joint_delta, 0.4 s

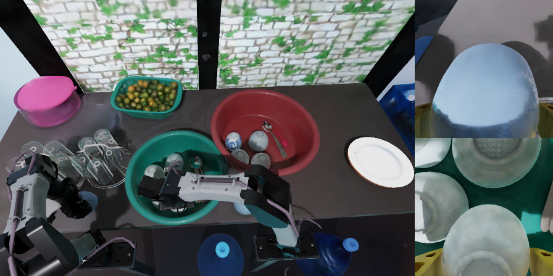R joints 72 112 85 -54 14 66, 159 59 69, 27 7 -96, 10 -99 -4, 65. L joints 32 68 47 -68 5 -100, 160 392 93, 7 -6 -100, 74 67 1, 76. Camera -125 -46 865, 57 -1 -82, -4 -100 -1

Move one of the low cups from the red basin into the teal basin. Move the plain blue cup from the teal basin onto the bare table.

R501530460534500502459 L496528390624500496459
